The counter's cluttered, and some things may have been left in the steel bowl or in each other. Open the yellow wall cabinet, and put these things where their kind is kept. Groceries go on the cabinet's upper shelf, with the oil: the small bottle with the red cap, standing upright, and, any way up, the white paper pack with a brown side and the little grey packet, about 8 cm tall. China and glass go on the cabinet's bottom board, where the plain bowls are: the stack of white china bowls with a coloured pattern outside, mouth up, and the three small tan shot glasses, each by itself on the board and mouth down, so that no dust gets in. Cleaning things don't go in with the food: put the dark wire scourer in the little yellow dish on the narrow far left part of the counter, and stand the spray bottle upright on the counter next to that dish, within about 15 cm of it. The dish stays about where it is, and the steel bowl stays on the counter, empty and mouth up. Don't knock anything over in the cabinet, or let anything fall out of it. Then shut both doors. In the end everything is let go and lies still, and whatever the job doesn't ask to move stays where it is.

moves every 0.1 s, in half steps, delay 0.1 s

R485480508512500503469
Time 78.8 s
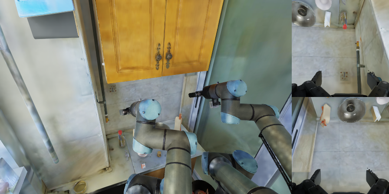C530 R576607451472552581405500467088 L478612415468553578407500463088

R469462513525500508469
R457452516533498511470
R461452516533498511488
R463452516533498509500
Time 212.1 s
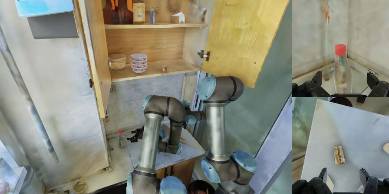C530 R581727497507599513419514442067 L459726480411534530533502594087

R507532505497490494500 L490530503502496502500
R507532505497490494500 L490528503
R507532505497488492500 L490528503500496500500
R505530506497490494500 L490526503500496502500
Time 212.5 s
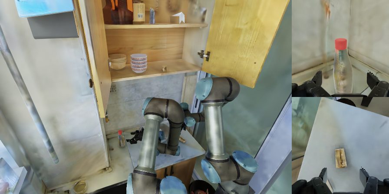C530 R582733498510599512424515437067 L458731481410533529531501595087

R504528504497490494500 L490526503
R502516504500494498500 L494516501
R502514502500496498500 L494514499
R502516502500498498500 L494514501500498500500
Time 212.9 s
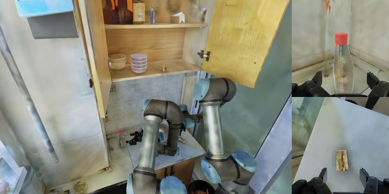C530 R583737499512599511428517433067 L456735482409532528530501595087

R502522500498496496500 L492518501
R502518502 L492516501
R502516500498496498500 L492514501
R502514502 L494512501502498500500
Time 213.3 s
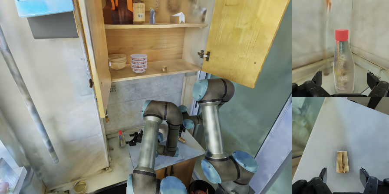C530 R583741499513599511429517431067 L455738482409532527529501596087

R502514502500496498500 L494512501
R502512502 L496512500
R502512500500496498500 L494510501
R500512498 L496508500
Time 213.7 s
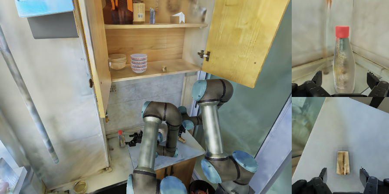C530 R584743500514598511431518430067 L454740482409532527528500596087

R500510500 L496508500
R500508502 L496508500
R502506502498498500500 L496508500
R502506500 L496506500500498502500
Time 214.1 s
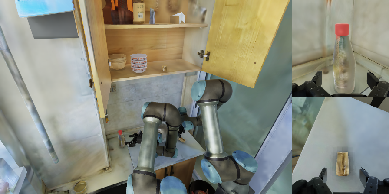C530 R584745500514598511432517429067 L454741482409532527528500596087

R502506500 L498506500
R500508500 L498506498
R500506500500498498500 L498506498
R500506500 L498504500
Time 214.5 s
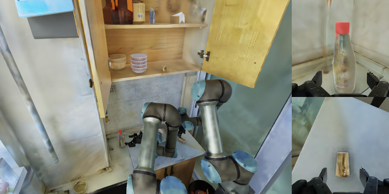C530 R584746500514599510432517429067 L453742482408531526527501596087

R502506500 L498504500
R500506500 L498506500
R500506500 L496506500
R500506500500498500500 L496506500
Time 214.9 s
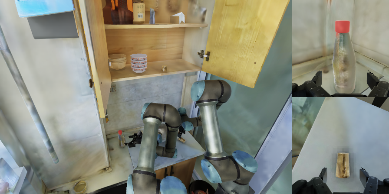C530 R584747500514598510433517428067 L453743483408531526527501596087

R500506500 L498506498
R502504500 L498506498
R502504500
hold
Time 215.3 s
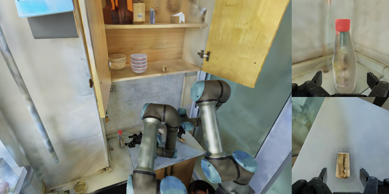C530 R584748500514598510433517427067 L452744483408531526527501596087

hold
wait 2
R500510500 L490506503
R502520502 L481512508
R504524502 L475516509
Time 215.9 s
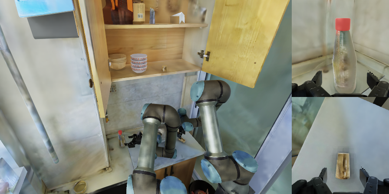C530 R585749500514598510433517427067 L451744483408531526527501596087

R504524502500502498500 L475516509
R504524502 L475516507
R504524502 L477516508
R502524502 L477516508
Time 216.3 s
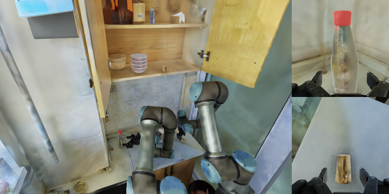C530 R585753501515598510433518428067 L447747484408531526527501596087

R504524502500502500500 L475516509
R504524502 L475516507
R504524500 L475516509
R504526502 L475516509
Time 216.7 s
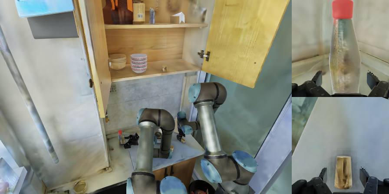C530 R586758501515598510432518428067 L442750486408531526527501596087

R504526502500502500500 L475516509
R504516502500502500460 L484510504500498500460
R502506500500502500460 L494504503500498500460
R500498500500500500460 L500500500500500500460
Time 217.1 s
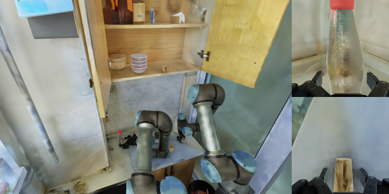C530 R586762501515598510432518429056 L438753487408531525527501596078

R500498500500500500460 L502496502500500500460
R500500500500500500466 L502496502500500500460
R500500500500500500466 L500498500500500500460
R500498500500500500466 L500496502502500500460
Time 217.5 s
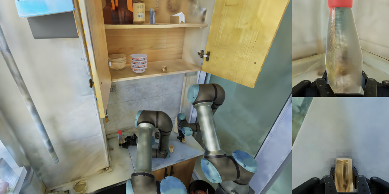C530 R587762501515598510432518429035 L438753487408531525527501596060

hold
hold
hold
hold
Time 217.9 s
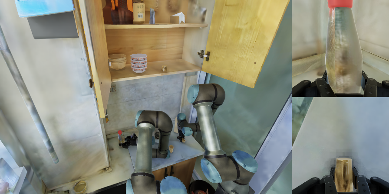C530 R587762501515598510432518429035 L438753487408531525527500596060

R492484497 L500480500
R485470493 L500464500
R473452491 L500444500
R471444489 L500436502
R462428486 L500416502
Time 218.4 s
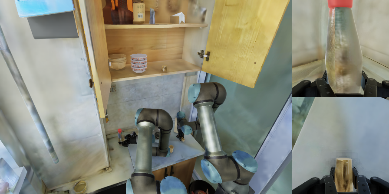C530 R584756500515598510432517429035 L438746487408531525527500596060

R458418484 L500404500
R469442489 L500434500
R487476495 L500472500
hold
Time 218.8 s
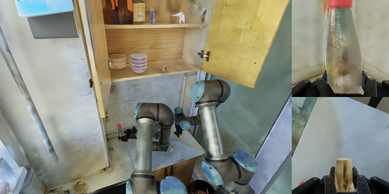C530 R578744498515598510432518429035 L439732487408531525527500596060

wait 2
R502464498503492494490 L509456493498504500490
R504426498507482487490 L519410486498508500490
R506398495510474483490 L536376478500514498490
R507400493510472483490 L544380474500514498490
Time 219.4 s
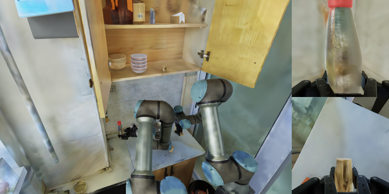C530 R578736498519597514438523425035 L440723485409531528529501596060

R507402491512472483490 L549382469500516500490
R507400491512472481490 L551382467500514500490
R505402491512474479490 L553384465502516500490
R505404489512474479490 L555386462500516498490
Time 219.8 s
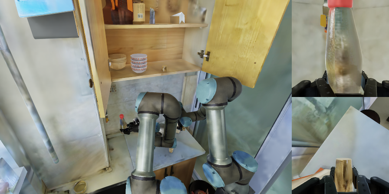C530 R580718496527593525455535418035 L449701479412532536538501592060

R503406490512474479490 L555388462500518500490
R503406490512474479490 L557388462500518500490
R501406490512476479490 L557388462500518500490
R503408488512476479490 L556388460500520498490
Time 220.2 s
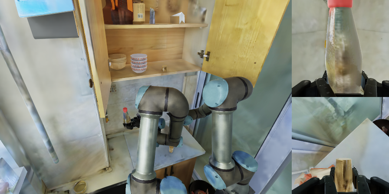C530 R580700494535586537475546415035 L459680472417532545548501588060

R501408490512474477490 L556388460500520498490
R501408490512474477490 L556388460502522500490
R499408490512476477490 L557388462502522500490
R499406488512476477490 L557388462502522500490
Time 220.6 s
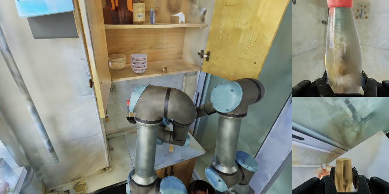C530 R581683492540578549496555416035 L469660465423532556559501581060

R499406488512476477490 L557388462502522500490
R499404488512476477490 L557388462502522502490
R499404488512476477490 L557388464502524502490
R499404486512476477490 L557386466502524502490
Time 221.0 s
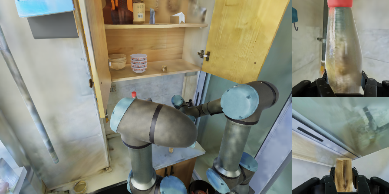C530 R581666490542567561517560422035 L479639458432531566570500572060

R499404486510476475490 L555384470504524502490
R497404486510478475490 L556382474504522502490
R497402486512478475490 L553380485502522500490
R495400486512478477490 L549378491500522500490
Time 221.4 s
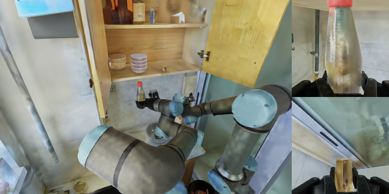C530 R581649488543556571538560430035 L490618452442529576580500561060

R497436492509484485490 L530422499500514500490
R498472496503494494490 L512468501
L500500502
L500500500
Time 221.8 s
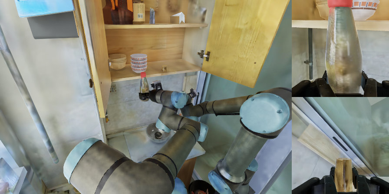C530 R580638486541549577548560436035 L494605452448529580584500554060

hold
hold
R497464494503490492490 L518454502500506498490
R497428488508482481490 L535410505498514498490
R496398484512478475490 L545374510500518498490
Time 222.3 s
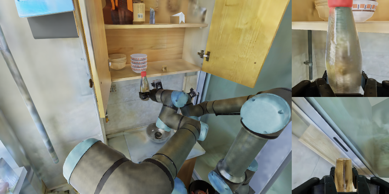C530 R580635486540547579552559438035 L496601452450530581585500553060

R496400484512480475490 L544378514498518500490
R496398484512480475490 L542376516498516500490
R496398482512478475490 L542376518498516500490
R494398482511478473490 L542378518498516500490
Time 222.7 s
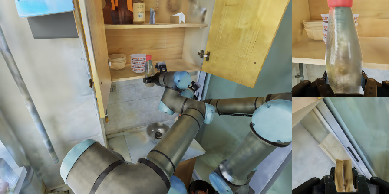C530 R579617483536535587569553450035 L504578454459531586590500543060

R492398485512478475490 L542378520500516500490
R493400487514480475490 L540378522500514500490
R493402489514480475490 L541378524500514500490
R493404491513480473490 L543378524498514498490
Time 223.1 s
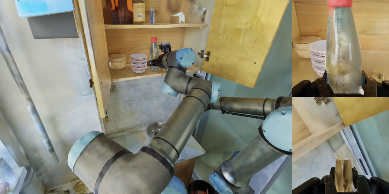C530 R578598480528523593583543465035 L511555458467531589594500534060

R491406493513480473490 L543378524498516498490
R492410497513482473490 L541380524500516500490
R490412501513482473490 L539380524500516500490
R487418509513482473490 L539380526500514500490
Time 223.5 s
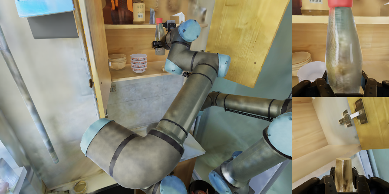C530 R576582479519510598593530479035 L519533462477532592597500525060

R484422518513482473490 L539378526500514500490
R488450519510488481490 L528414521500512500490
R492474517507494489490 L517448514500508500490
R495490513503496494490 L509472509
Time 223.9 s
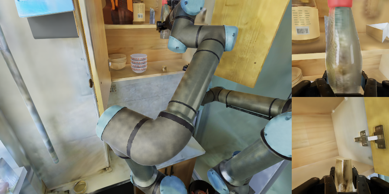C530 R574570482510501599598517490035 L525513467484532594599500517060

R495490513503496494490 L511470509500504500490
R495490513503496494490 L511470509
R495488513503496494490 L511470511500506500490
R495490515503496492490 L509470509
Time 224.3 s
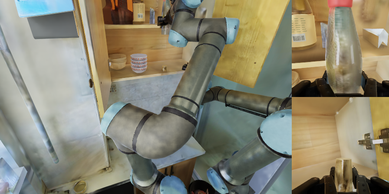C530 R572568484508499600599513493035 L527508468486532594599500514060

R495490515503496494490 L509470509
R497494510 L507480505500502500490
R497496510502498496490 L507480509
R497498514502498496490 L507480513500504500490
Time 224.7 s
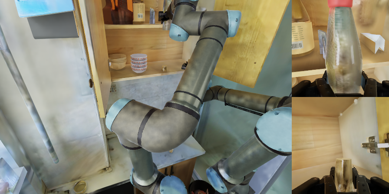C530 R572567486505497600599510495035 L528503470488532594599500513060

R498498518503496494490 L510472517500504500490
R498496518503496494490 L510474515500506500490
R498498516503496494490 L510472515
R496498519501498494490 L508472515500504500490
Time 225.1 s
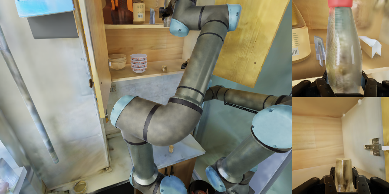C530 R571566489503495600600506497035 L530499472491532594599500510060

R498498518504498496490 L510472517500504500490
R498498516504498496490 L508476515502504500490
R498500516 L508482519502504502490
R498502516500498496490 L505484526500504502490
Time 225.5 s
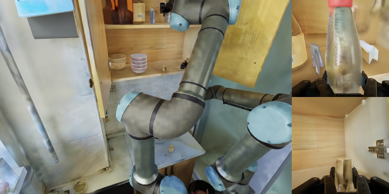C530 R570566492501493600600504499035 L531494475493531595600500508060

R500502518 L505484530500506500490
R500502518502498496490 L505486530
R500502518 L507486529500504500490
R500500518 L505484530500504500490
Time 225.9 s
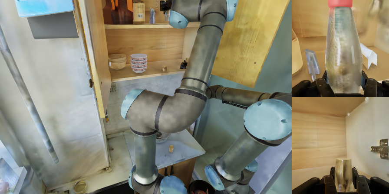C530 R570567496500493600600502500035 L532492481495531595600500505060

R500502518502498498490 L505486530
R499502514 L504490522500504500490
R501502512 L502496524
R501504512 L501502528
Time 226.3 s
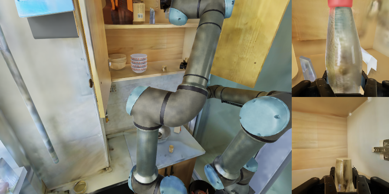C530 R570567498499492600600501501035 L533489485498531595600500503060

R501504512 L501504534
R501504512 L501502530
R501502510 L499502528500502500490
R501502510 L501502526
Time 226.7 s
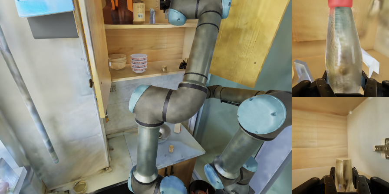C530 R570568500499492600600500501035 L533490491498532595600500502060

R501502508 L500502524
R501502508 L502502520
R501502508 L500502518
R501502508 L500502516
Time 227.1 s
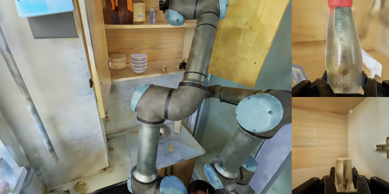C530 R570568502499492600600500501035 L533491495499532595600500502060

R501502506 L499502514
R500502504 L499504512
R502504504 L501504510
R502504502 L501506508
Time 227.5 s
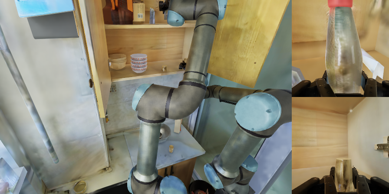C530 R570569503499492600600500501035 L533491497499532595600500502060

R502506502 L501508508
R500506502 L501508506
R500506502 L498504502
R500506502 L498502502
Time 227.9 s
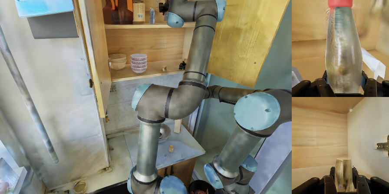C530 R570570503499492600600500501035 L533493499498532595600500502060

R500506502 L498502502
R500506502 L498502502
R500506502 L500504504
R500504502
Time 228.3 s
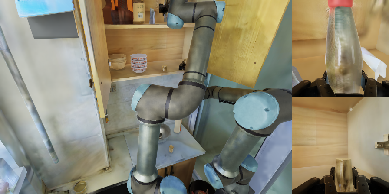C530 R570570504499492600600500501035 L533494500498532595600500502060

R500504502 L500500502
R502504500 L500502502
R502504500 L500504504
R502504502 L498502502
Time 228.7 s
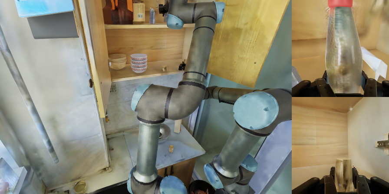C530 R570571504499492600600500501035 L533494500498532595600500502060

R500504502 L498502502
R500504502
R500504500 L500502502
hold
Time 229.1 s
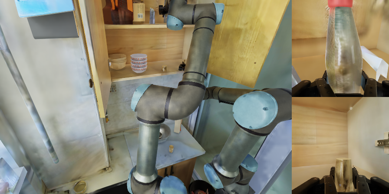C530 R570571504499492600600500501035 L533495501498532595600500502060

hold
L498496498
L498496498
hold
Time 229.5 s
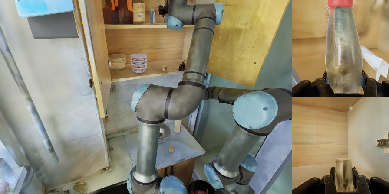C530 R570572504499492600600500501035 L533495501499532595600500502060

hold
hold
R500500502500500498522 L500500500500502500522
R500500502500500498522 L500500500500502500522
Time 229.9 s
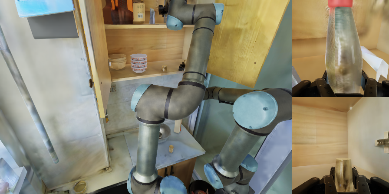C530 R570572504499492600600500501035 L533495501499532595600500501060

R500500500500500500522 L500500500500502500522
R502500500500500500514 L500500500500500500516
hold
hold
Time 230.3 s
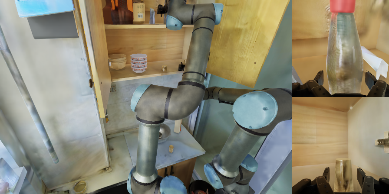C530 R570572504499492600600500501057 L533495501499532595600500501082

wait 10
R499500494 L501496488
R499500490 L502492478
R499500486 L501488470
R498500484 L501488470
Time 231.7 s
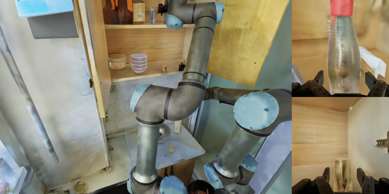C530 R570572503499492600600500501057 L533494498499531595600500501082

R498500484 L499490470
R498500484 L499490470
R499500486 L499490470
R499498486 L501490472
